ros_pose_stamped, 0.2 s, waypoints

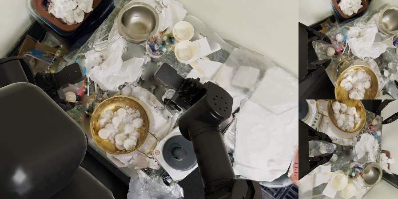R 404 -42 64, -5 36 -93, 99 14 0, 37. L 195 215 41, 21 -12 -97, -49 -87 0, 58. Camera 133 -174 1351, 16 14 -98, 64 -77 0
right_pose: {position: {x: 0.4035, y: -0.0422, z: 0.0638}, orientation: {x: -0.645, y: -0.741, z: -0.120, w: 0.139}}
right_gripper: {position: 0.0373}
left_pose: {position: {x: 0.1952, y: 0.2151, z: 0.0407}, orientation: {x: 0.960, y: -0.253, z: 0.119, w: 0.029}}
left_gripper: {position: 0.0575}

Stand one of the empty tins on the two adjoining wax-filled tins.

right_pose: {position: {x: 0.4058, y: -0.0499, z: 0.0622}, orientation: {x: -0.639, y: -0.748, z: -0.119, w: 0.137}}
right_gripper: {position: 0.0333}
left_pose: {position: {x: 0.1950, y: 0.2152, z: 0.0407}, orientation: {x: 0.960, y: -0.253, z: 0.119, w: 0.029}}
left_gripper: {position: 0.0566}
